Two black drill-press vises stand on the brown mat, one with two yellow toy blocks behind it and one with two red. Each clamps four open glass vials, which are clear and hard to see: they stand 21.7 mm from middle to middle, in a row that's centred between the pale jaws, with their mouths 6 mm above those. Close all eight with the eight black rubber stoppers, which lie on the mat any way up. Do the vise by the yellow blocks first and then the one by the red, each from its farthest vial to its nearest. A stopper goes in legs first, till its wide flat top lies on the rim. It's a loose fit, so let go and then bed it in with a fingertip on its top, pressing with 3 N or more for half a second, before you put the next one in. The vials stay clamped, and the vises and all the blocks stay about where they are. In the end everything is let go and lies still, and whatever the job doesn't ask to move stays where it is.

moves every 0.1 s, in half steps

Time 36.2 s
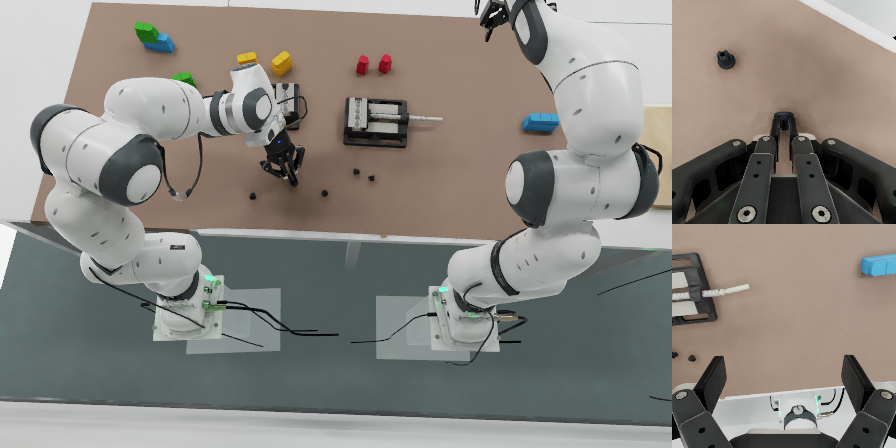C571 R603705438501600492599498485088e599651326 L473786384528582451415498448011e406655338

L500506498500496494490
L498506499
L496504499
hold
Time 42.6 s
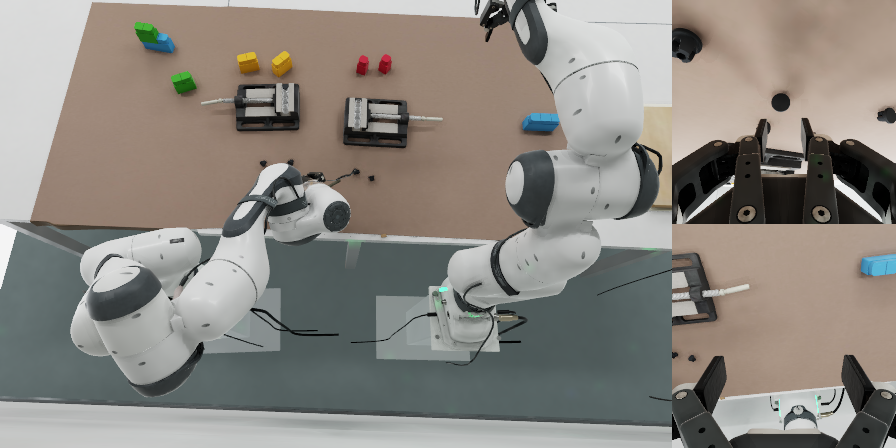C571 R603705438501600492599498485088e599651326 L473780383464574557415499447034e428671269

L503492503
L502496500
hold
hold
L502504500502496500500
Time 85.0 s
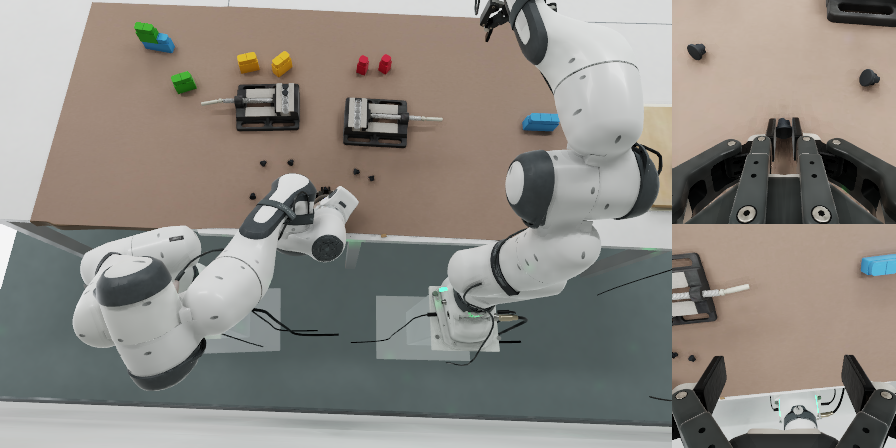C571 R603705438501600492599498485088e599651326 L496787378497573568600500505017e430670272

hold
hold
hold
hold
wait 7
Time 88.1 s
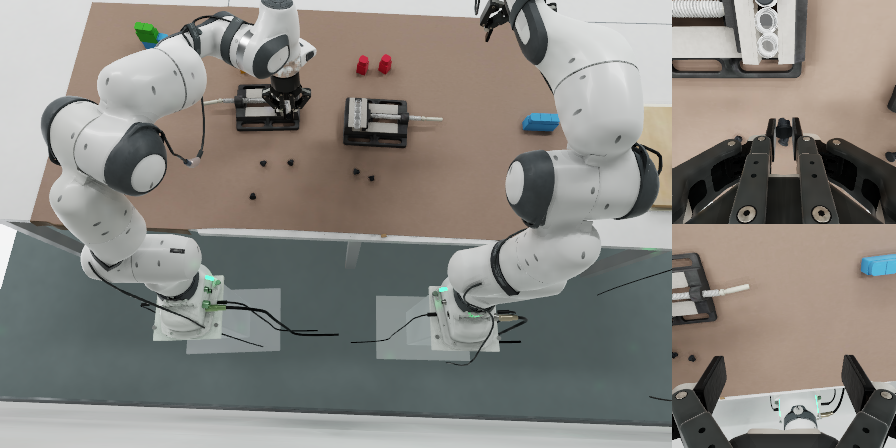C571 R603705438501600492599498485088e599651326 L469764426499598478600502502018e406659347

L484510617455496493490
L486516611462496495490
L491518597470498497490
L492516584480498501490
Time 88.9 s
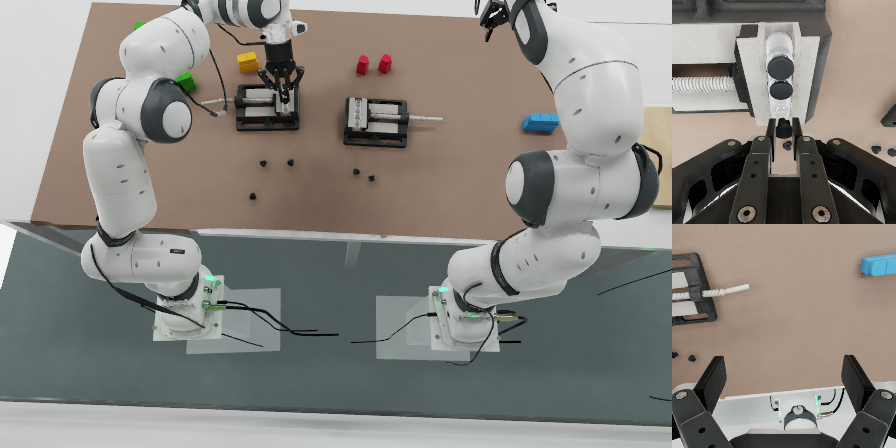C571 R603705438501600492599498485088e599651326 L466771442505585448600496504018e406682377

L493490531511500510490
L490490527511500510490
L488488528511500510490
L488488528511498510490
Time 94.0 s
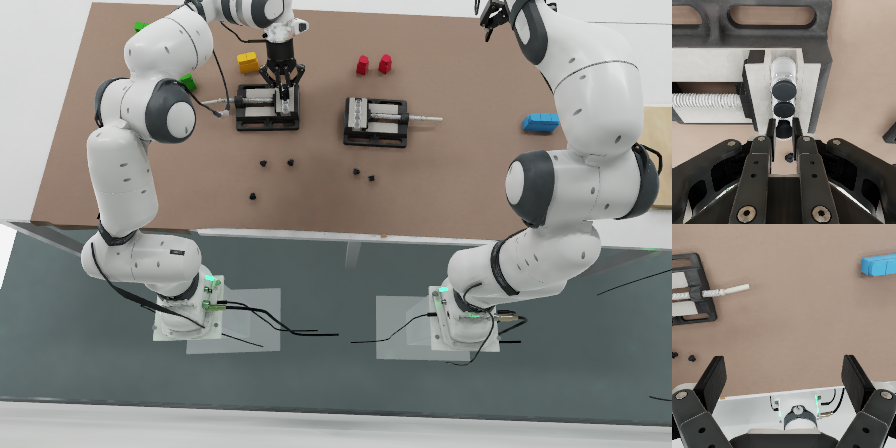C571 R603705438501600492599498485088e599651326 L465773446502588452600500504018e408684378

L498504499
L498504499
hold
L498496500500500500514
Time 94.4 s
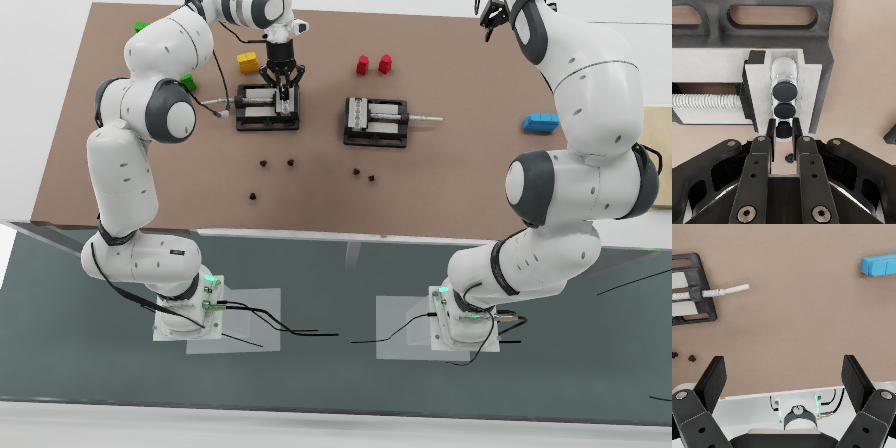C571 R603705438501600492599498485088e599651326 L465773446502588452600500504018e408684378

L498492500500500500513
L500484498500500500513
L500478498500500500506
L499474494
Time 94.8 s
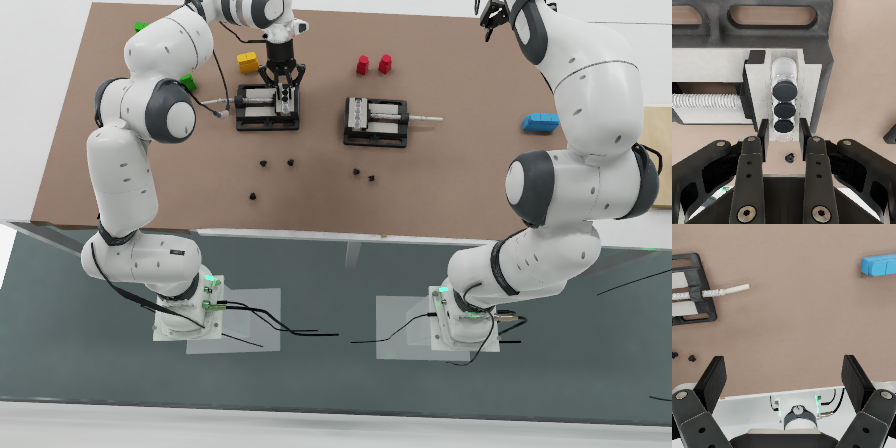C571 R603705438501600492599498485088e599651326 L465773446502588452600500504031e408683378

L500472492
L500478490
L500484490
L499488488
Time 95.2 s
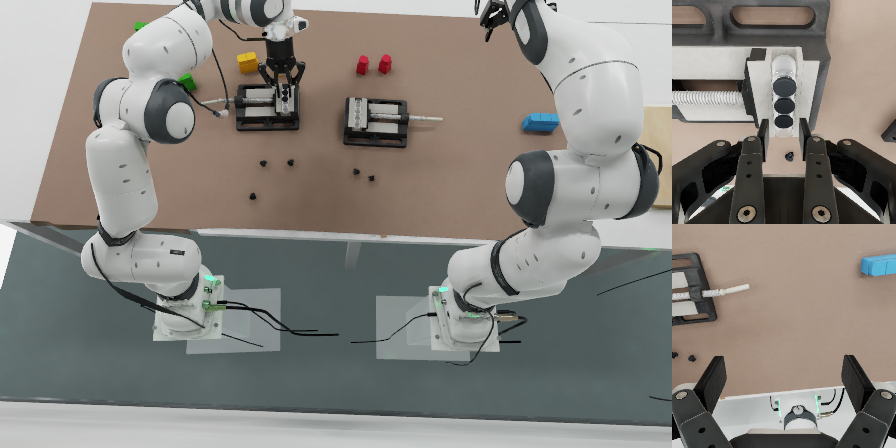C571 R603705438501600492599498485088e599651326 L465771447502588453600500504031e408683377

L499490488
L499490488
L499490488
L500490490
L500490490
L500490490
L500490490
L500490490
L500490490
L500490490
L502492491
L502494493
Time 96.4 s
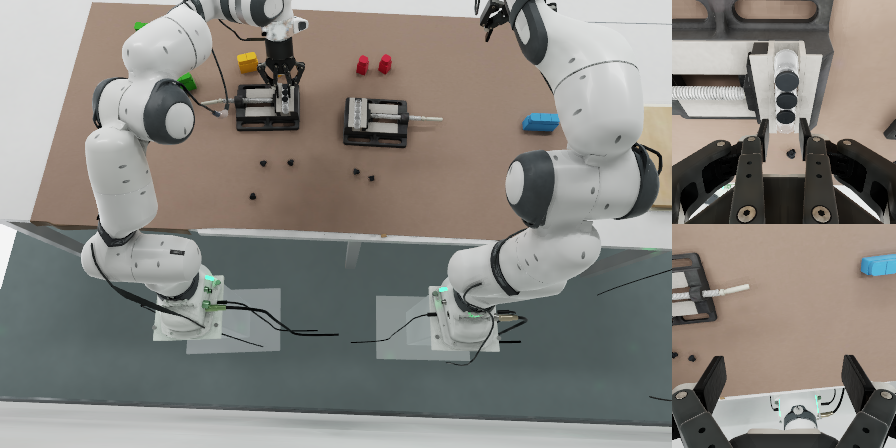C571 R603705438501600492599498485088e599651326 L465770446501588453600501503031e408682377

L503496495
L503498495
L503498497
L503498497
L503498497
L503498497
L503498497
L503498497
L503498497
L503498497
L504498499
L504498499
hold
L502502500498500499474
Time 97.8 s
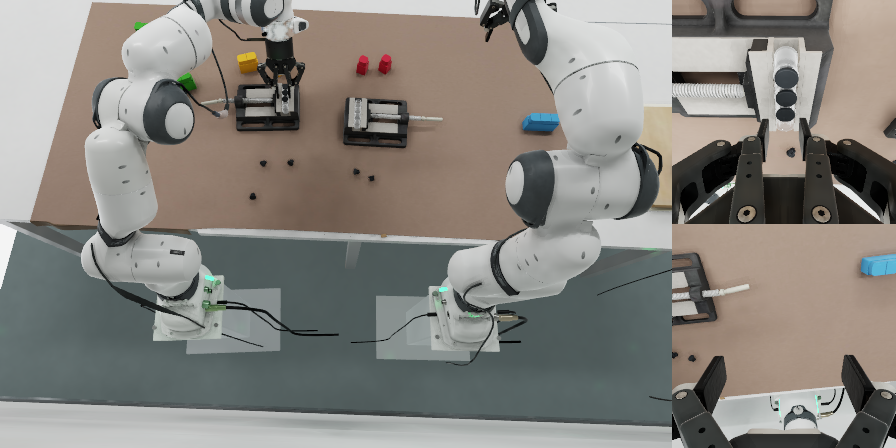C571 R603705438501600492599498485088e599651326 L465770445501588452600501503030e408682376

L504506499498500499474
L502510501500500498475
L502514501500500498490
L503518503
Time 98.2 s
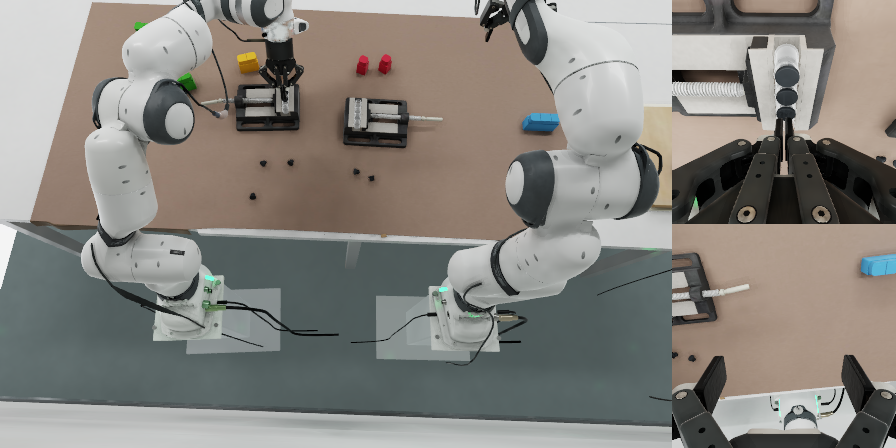C571 R603705438501600492599498485088e599651326 L465770444501588452600501503004e408682376

L503520505
L504520507
L504522509
L505524511
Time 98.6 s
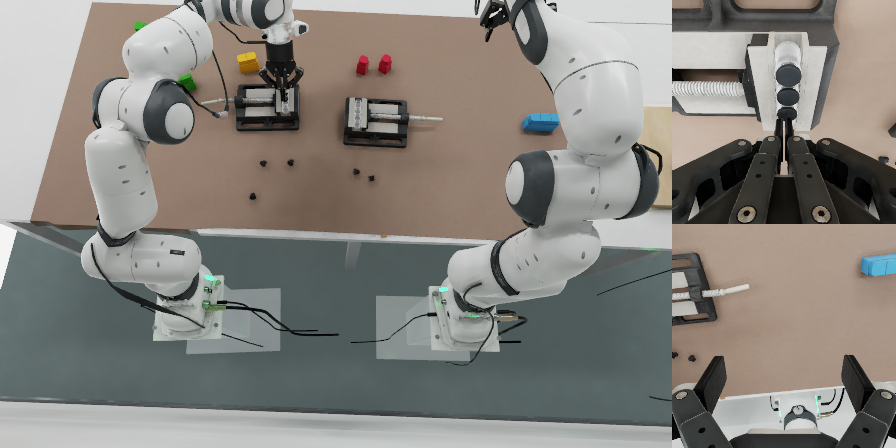C571 R603705438501600492599498485088e599651326 L464771444500587451600502503004e407682376

L505526513
L505528513
L505530513
L505534513
L505536513
L505540513
L505544511
L505544511
L505544511
L505544511
L505544511
L505544511
L505544511
L505544511
L505544511
L505544511
L505544511
L505544511
L505544511
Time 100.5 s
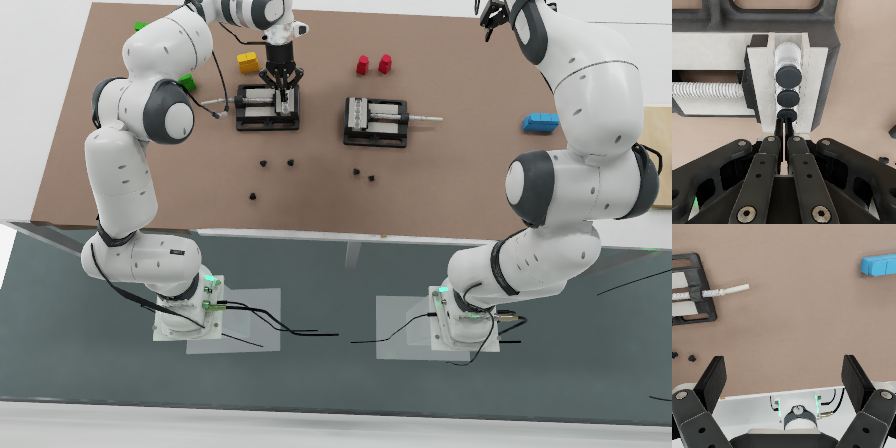C571 R603705438501600492599498485088e599651326 L464772443500587451600501503004e407682376

L505532511503498497530
L505522511503498497530
L505506511503498497529
L507490511501500498517
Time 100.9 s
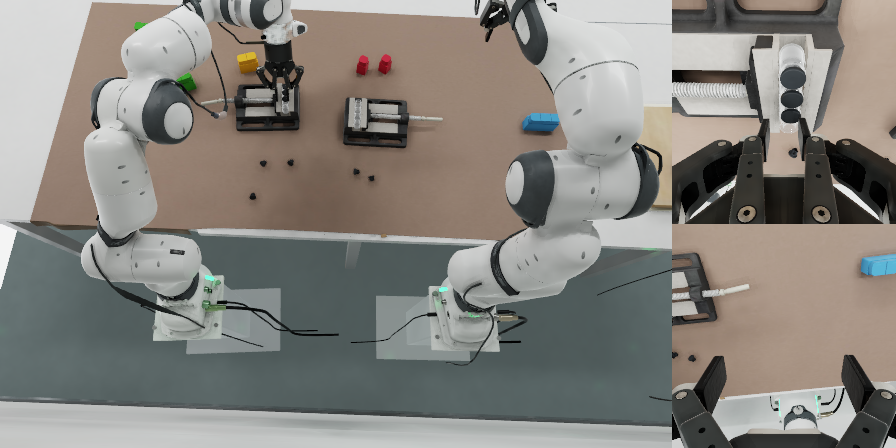C571 R603705438501600492599498485088e599651326 L464772444501587451600501504032e407682376

L521484501501500496505
L533476492499498496500
L552480470497496497500
L568486452496494499500
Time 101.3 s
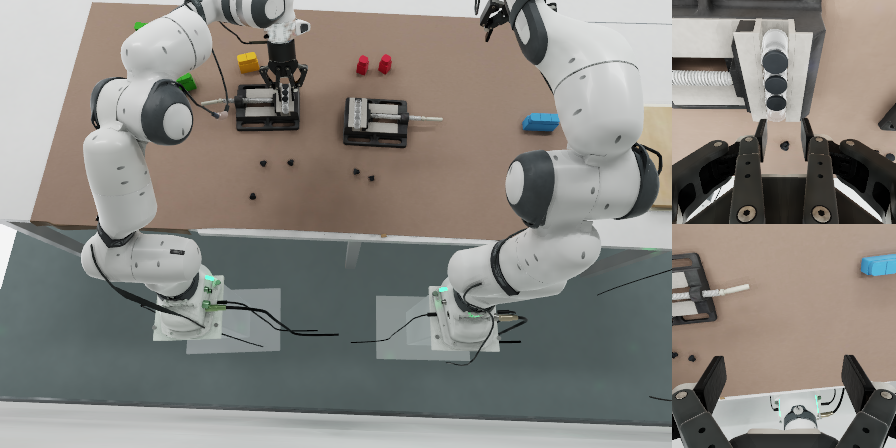C571 R603705438501600492599498485088e599651326 L468769441503587450600499505034e408681375

L591496428492494500500
L606502412492492500500
L616504403491492498500
L620506402491490498500
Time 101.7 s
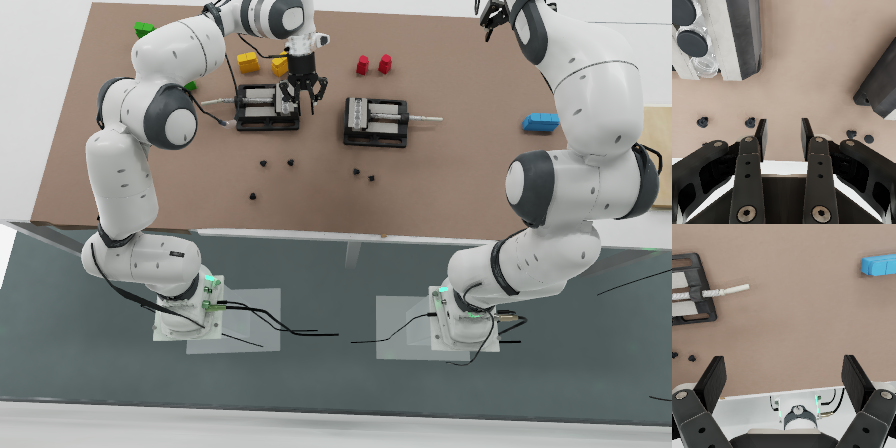C571 R603705438501600492599498485088e599651326 L484768427506583444600499509034e411679373

L618506405491490498500
L617506407491490498500
L617510409491488498500
L617516409491488498500
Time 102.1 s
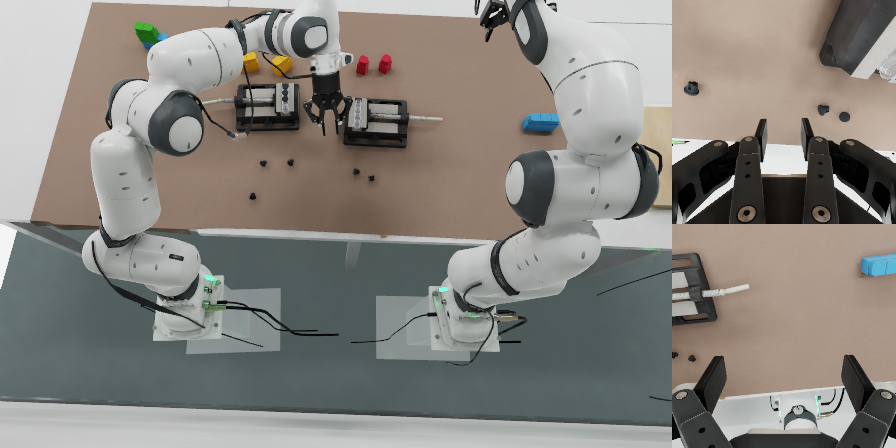C571 R603705438501600492599498485088e599651326 L502768411509579439599500514034e416678371

L617528409491488498500
L620540410491490496500
L614548420491490496500
L606554428491490496500
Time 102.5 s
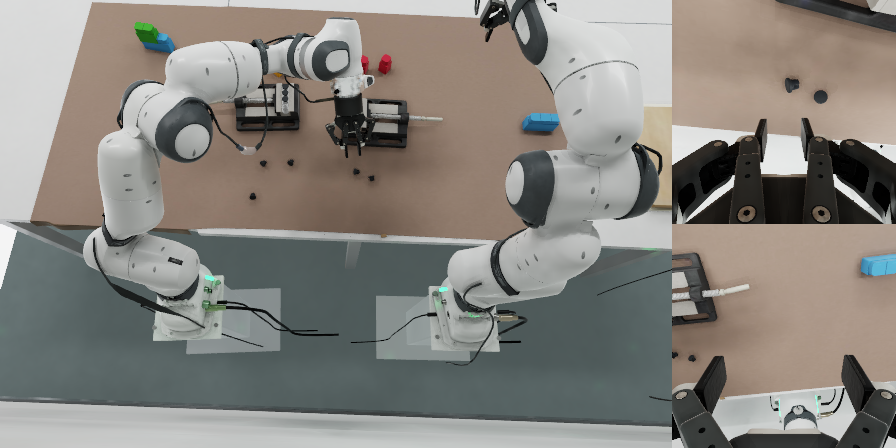C571 R603705438501600492599498485088e599651326 L517771396511576436598501519034e422679369

L590550447493492496500
L577546460493492496500
L560534477495494495500
L549526488497494495500
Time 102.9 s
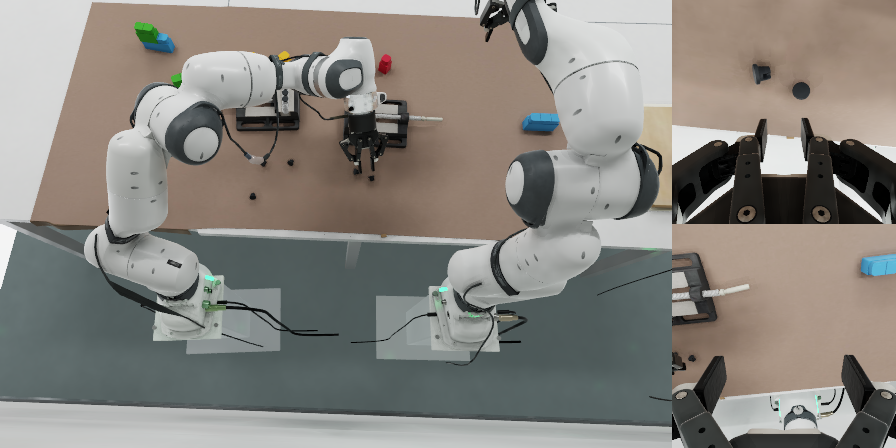C571 R603705438501600492599498485088e599651326 L526777388513574434598502521034e426682370

L537520499499496494500
L529518507499496496500
L525514508
L523512511
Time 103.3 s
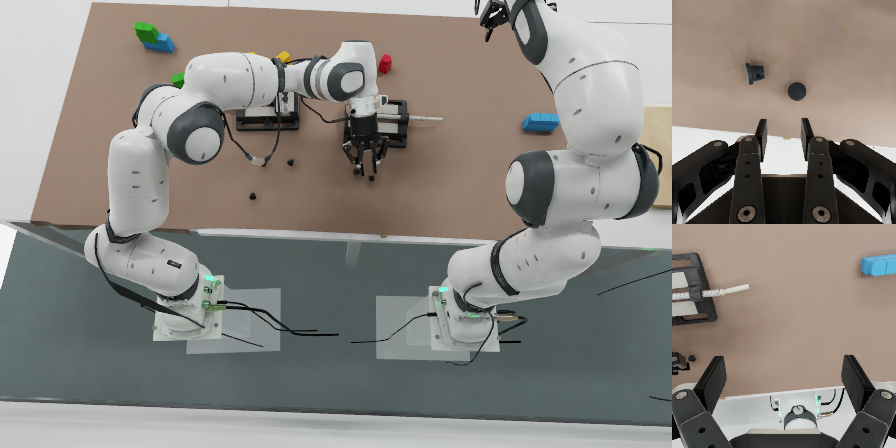C571 R603705438501600492599498485088e599651326 L527778387513573433598502522034e426682370

L523512511
L523512511
L523512511
L523512511
L523512511
L523510509
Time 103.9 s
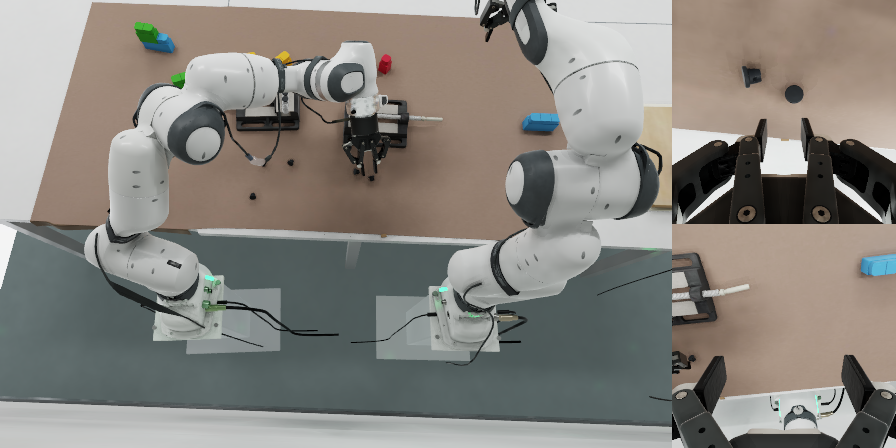C571 R603705438501600492599498485088e599651326 L528779387514573433597501522034e426683370

L518506508
L514502507
L510500506
L508498506
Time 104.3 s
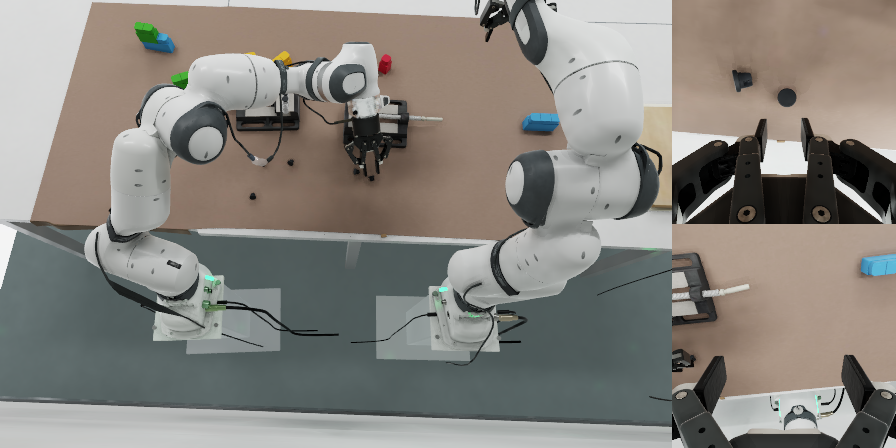C571 R603705438501600492599498485088e599651326 L530780388515573433597501523034e427684371

L505498505
L503498505
L503498503
L503498503
L501506504
L500514502
L500522502
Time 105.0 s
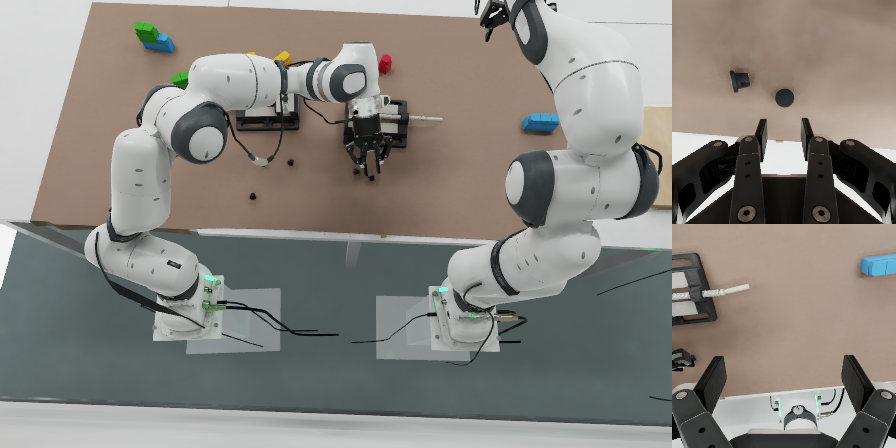C571 R603705438501600492599498485088e599651326 L530780388515573433597500523034e427685371

L501530504
L501532504
L499530504
L499526504
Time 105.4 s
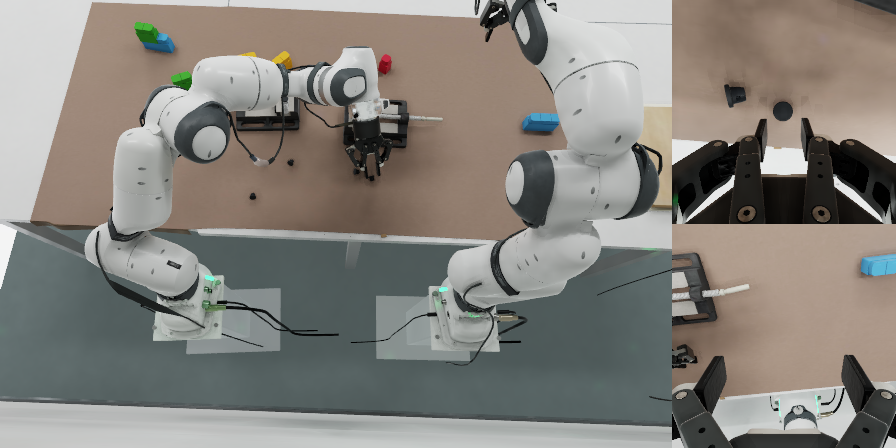C571 R603705438501600492599498485088e599651326 L531784388516572433597501524034e428686372

L497520505
L497516505
L495512505
L496510507
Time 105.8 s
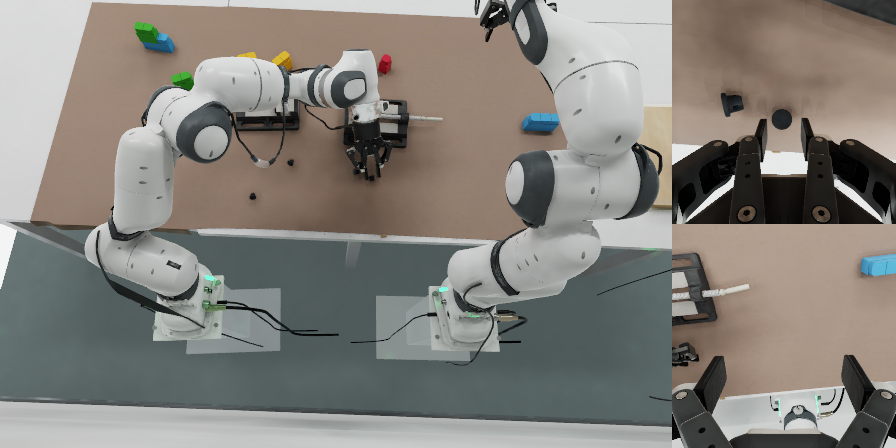C571 R603705438501600492599498485088e599651326 L531786387516572432597501525034e428687373

L496508507504504499500
L496508507504504499500
L495506505504504499500
L495506505504504499500
L495506505504504499500
L495504505503504497500
L495504505503504497500
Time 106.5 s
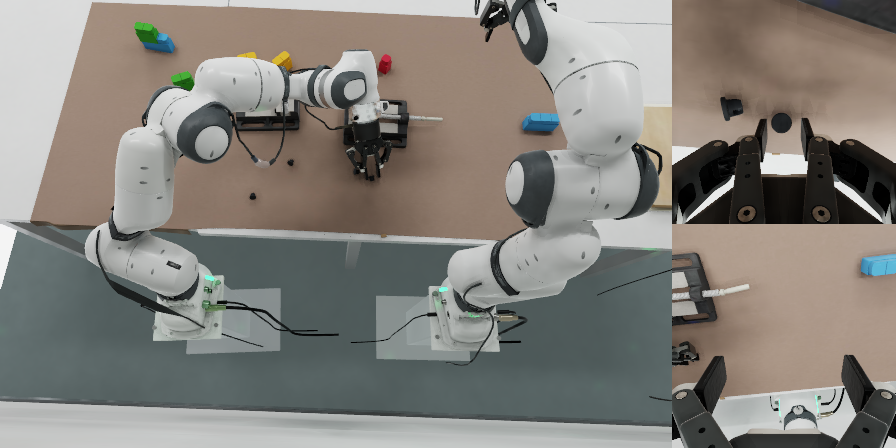C571 R603705438501600492599498485088e599651326 L531786388516572433597501525034e429687373

L495504503
L494502501
L494502501
L494502501
L494502501
L494502501
L494502501
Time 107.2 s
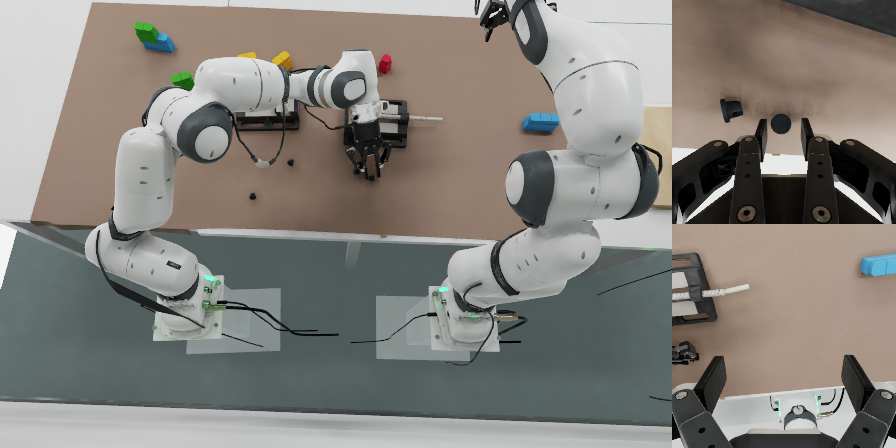C571 R603705438501600492599498485088e599651326 L531787388516572433597500524034e429688373

L494502501
L496502501
L496502499
hold
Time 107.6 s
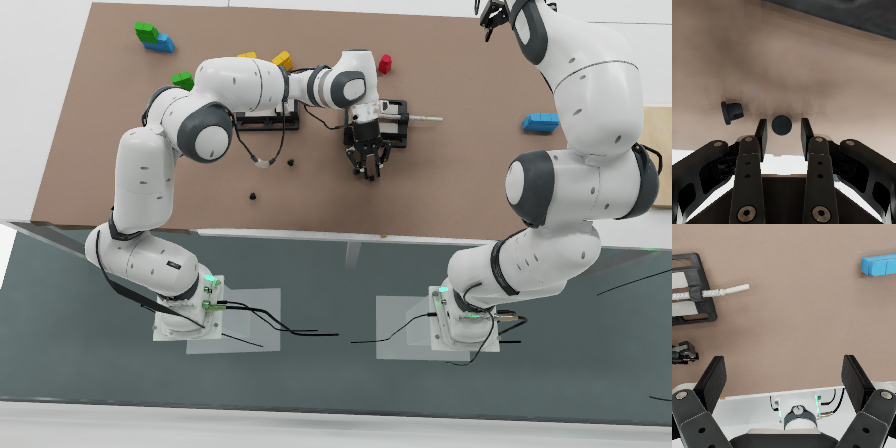C571 R603705438501600492599498485088e599651326 L531787388516572433597500523034e429688373

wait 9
L496498501
L496498501
L496498501500502502466
L498498500500502502466
L498496500500500502467
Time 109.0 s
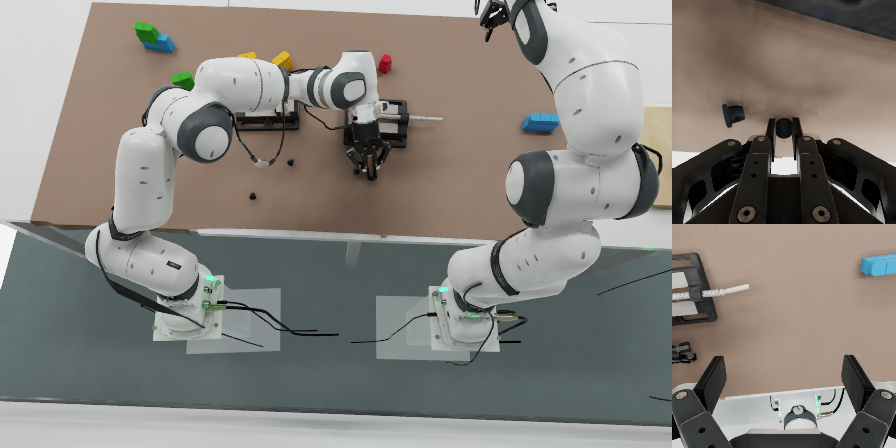C571 R603705438501600492599498485088e599651326 L530787388516573433597500523018e429687373

L500496500500500502483
L500496500500500500483
L500496500500500500483
L500496500
L500496500
L500496500
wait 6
L500490498
L500482498
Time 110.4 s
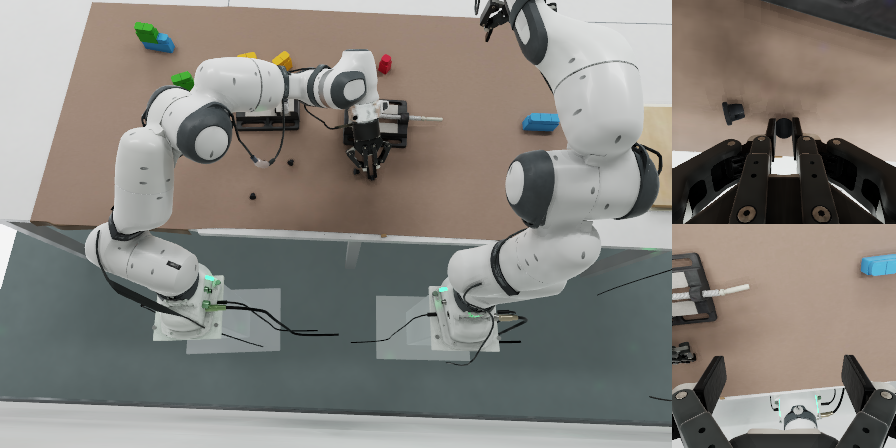C571 R603705438501600492599498485088e599651326 L530787389516573434597499523018e428687373

L491460504500508494490
L484442510503516487490
L467418523508536473490
L451400537513550460490
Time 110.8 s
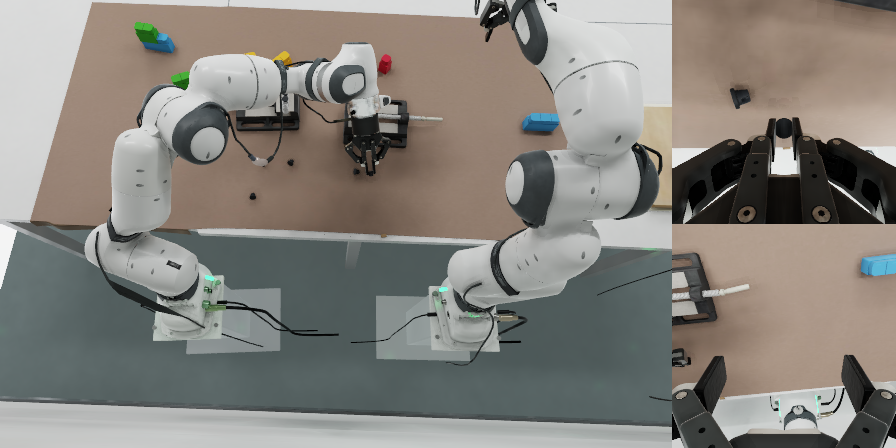C571 R603705438501600492599498485088e599651326 L528780390515574435599491512018e427684371

L433400552517568446490
L421406565519580435490
L414426569520590431490
L412442569519594429490
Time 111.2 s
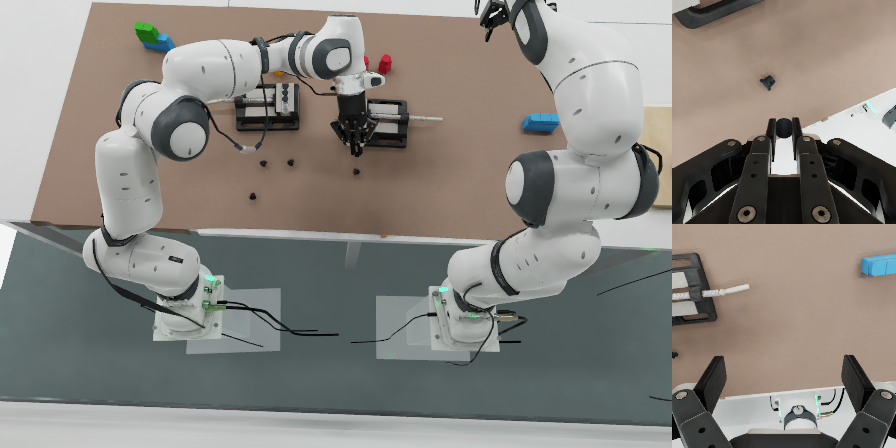C571 R603705438501600492599498485088e599651326 L517767399512578438587462470018e419678370

L416460568519598429490
L420470567519598429490
L422480567518600430490
L422484569518600430490
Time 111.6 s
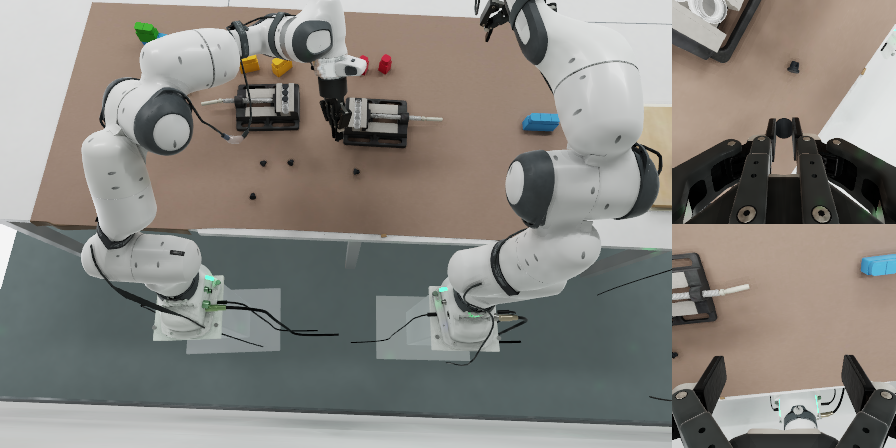C571 R603705438501600492599498485088e599651326 L503764409509581442543444429018e412676371

L423488571516602432490
L425490570516602432490
L427492572512604433490
L430494573510604434490
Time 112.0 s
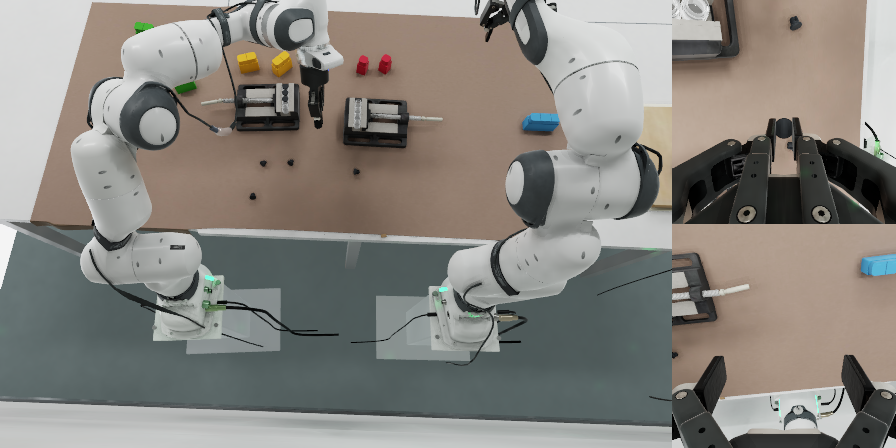C571 R603705438501600492599498485088e599651326 L489763419505584446481448417018e405676372

L430494575508604434490
L431496579508604432490
L431496579506606435490
L431494579506606435490
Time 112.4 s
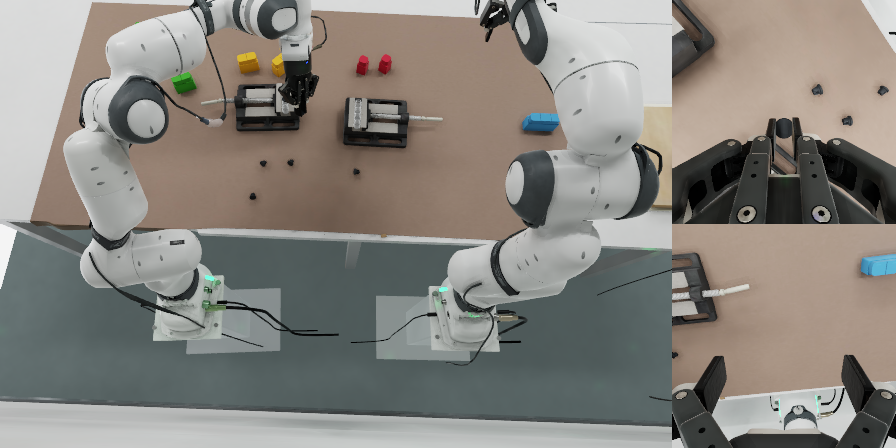C571 R603705438501600492599498485088e599651326 L477763428501587450426467441018e399678375

L438498573504596441490
L447502567503586446490
L458510556499570455490
L468518547499558463490
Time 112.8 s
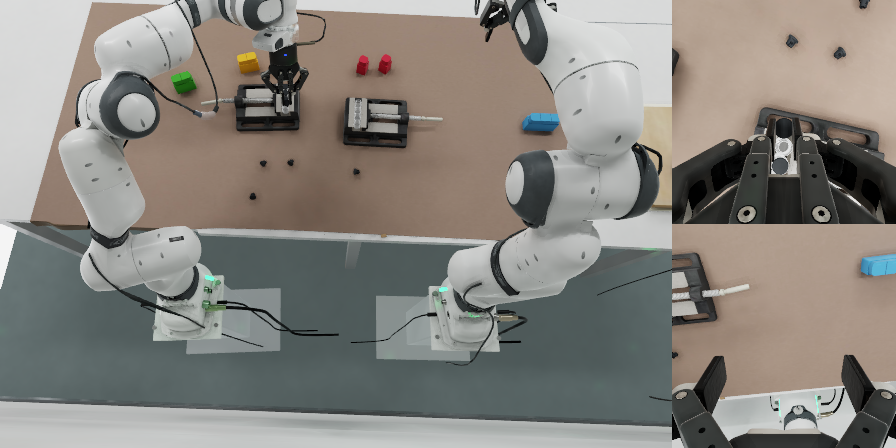C571 R603705438501600492599498485088e599651326 L467765437499588453403489481018e394682377

L483520537497540472490
L491522531497528478490
L498514523496516484490
L501510520497508488490
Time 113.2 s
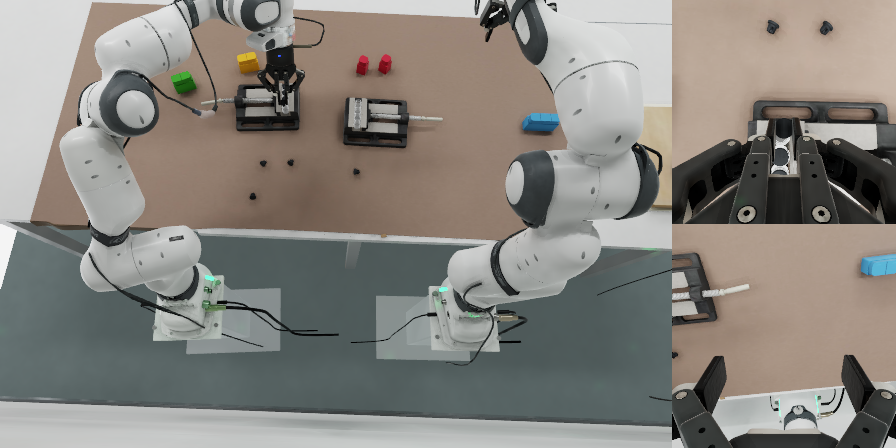C571 R603705438501600492599498485088e599651326 L464768439498588453400496496018e393684380

L502506518498502490490
L504504517498500490490
L504504517498498490490
L505504519498498490490
L505502519498498492490
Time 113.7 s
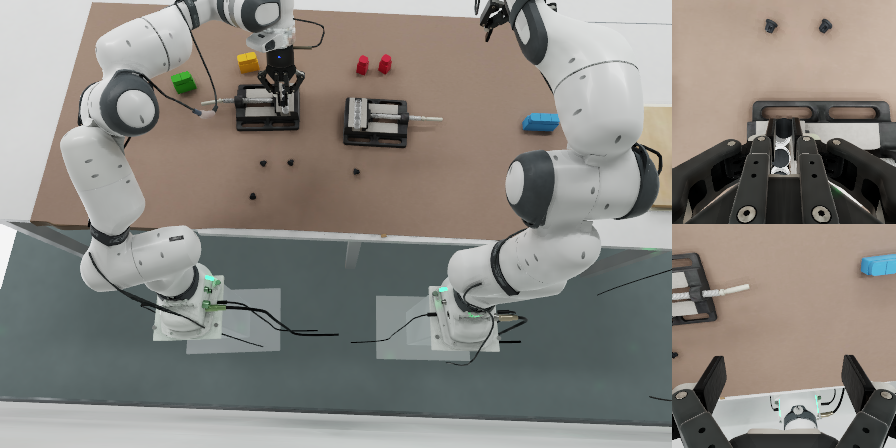C571 R603705438501600492599498485088e599651326 L464769439498588453400496497018e393685380

L505502519498498492490
L505500519498498492490
L505500519498498492490
L505500519498498492490
L505500519498498492490
L505500519498498492490
L504500517498498492490
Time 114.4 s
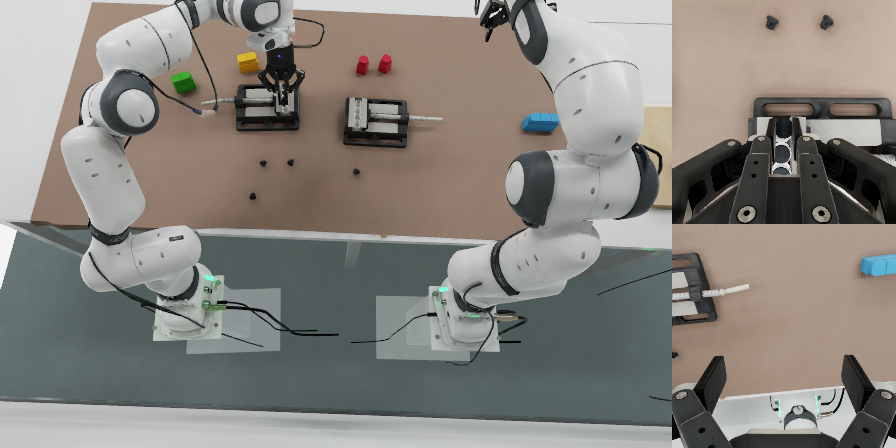C571 R603705438501600492599498485088e599651326 L465770440499588453400498497018e393686381

L503502512498498492490
L501506504
L500506500
L501506498
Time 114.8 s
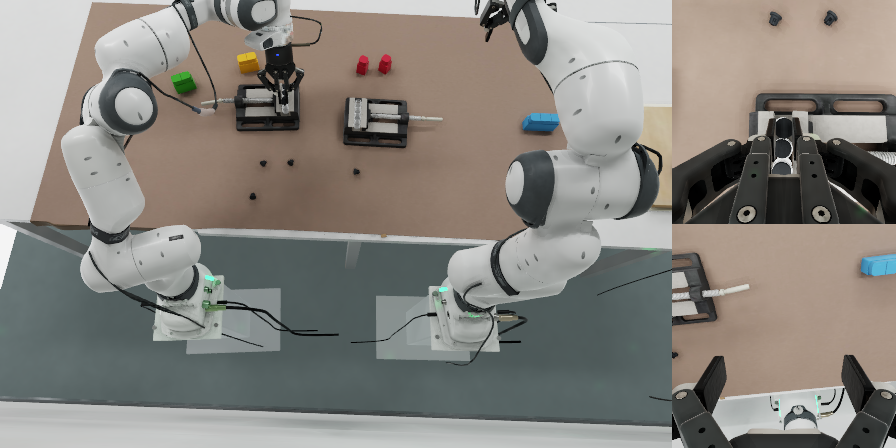C571 R603705438501600492599498485088e599651326 L465771441502588452400500496018e391688382

L502504500
L502504500
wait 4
L502504500
L502508500
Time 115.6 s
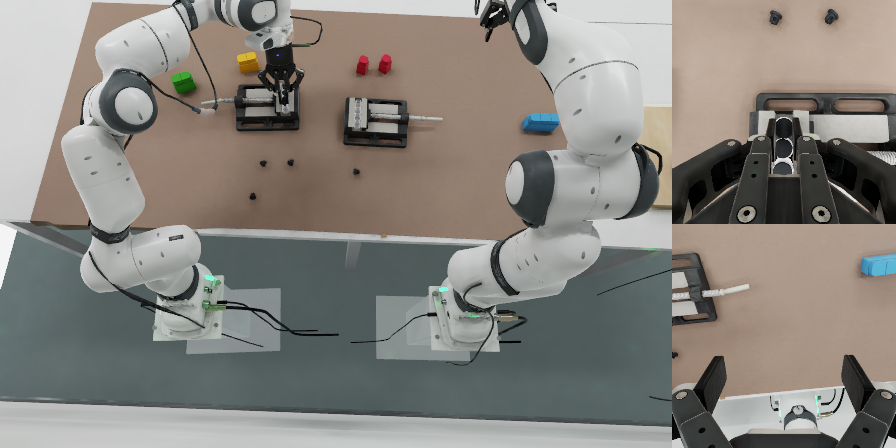C571 R603705438501600492599498485088e599651326 L465771441502588452400500496018e391689382

L501510498
L499512496
L499510496
L499510496
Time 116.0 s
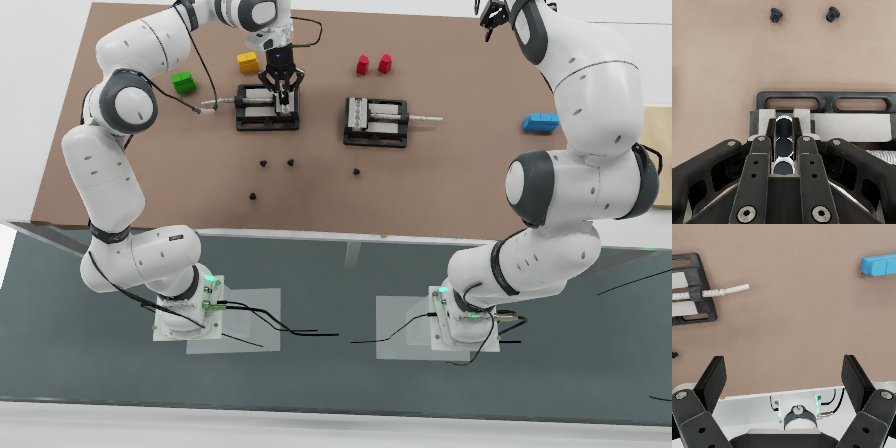C571 R603705438501600492599498485088e599651326 L465772442503588452400501496018e391689382

L499510494
L499512496
L499512496
L499512496
L499512496
L499512496
L499512496
L499512496
L499512496
L499512496
L499500494
L499490494
L499484494
L499480494
L499480494
L497482497
L495484497
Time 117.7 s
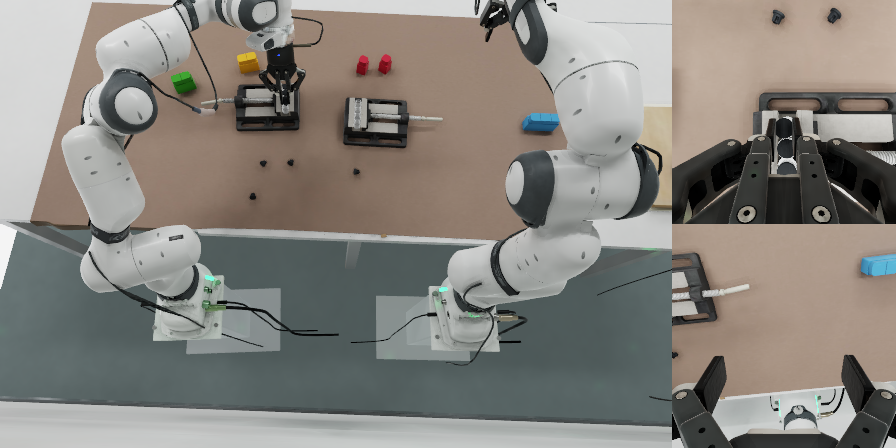C571 R603705438501600492599498485088e599651326 L466771441503588452400501497018e391689382

L493484498
L493486498
L493486498
L493490498
L493492498
L493494498
L493498498
L493498498
L493500498
L493500498
L493500498
L493500498
L493500498
L493500498
L495500497
L495498497
L498496499
